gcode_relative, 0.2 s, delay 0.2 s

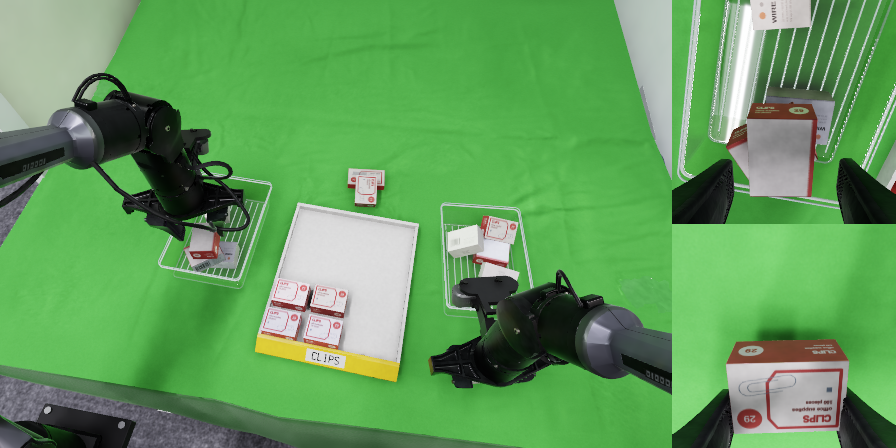R 190 -213 42, -1 1 -100, 22 -97 -1, 51. L 329 218 100, -2 -3 -100, 19 -98 3, 53. Camera 12 -38 689, 51 8 -85, 15 -99 0

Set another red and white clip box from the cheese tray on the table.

T1 G91 G1 X-0.3 Y0.0 Z-4.5 A0.0 B0.0 C0.0 S40.5
T2 G91 G1 X0.4 Y-0.3 Z-6.4 A0.0 B0.0 C0.0 S54.6
